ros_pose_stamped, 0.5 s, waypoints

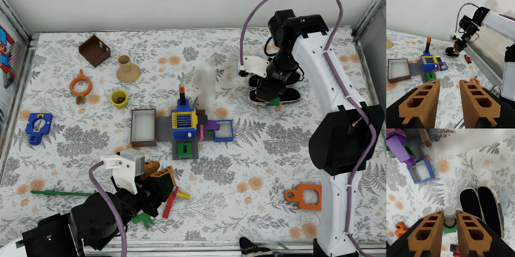R 446 -193 114, -2 21 -98, 95 -29 -9, 18. L 194 67 232, 74 -59 -32, -44 -79 43, 30. Camera 5 -2 845, 42 0 -91, -1 -100 -1
right_pose: {position: {x: 0.4464, y: -0.1931, z: 0.1142}, orientation: {x: -0.801, y: -0.588, z: -0.054, w: 0.093}}
right_gripper: {position: 0.0182}
left_pose: {position: {x: 0.1938, y: 0.0665, z: 0.2320}, orientation: {x: 0.810, y: -0.079, z: 0.489, w: 0.315}}
left_gripper: {position: 0.0303}

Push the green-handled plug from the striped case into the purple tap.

right_pose: {position: {x: 0.3968, y: -0.1583, z: 0.1513}, orientation: {x: -0.840, y: -0.504, z: -0.053, w: 0.195}}
right_gripper: {position: 0.0059}
left_pose: {position: {x: 0.1772, y: 0.0233, z: 0.2485}, orientation: {x: 0.814, y: 0.023, z: 0.525, w: 0.250}}
left_gripper: {position: 0.0311}
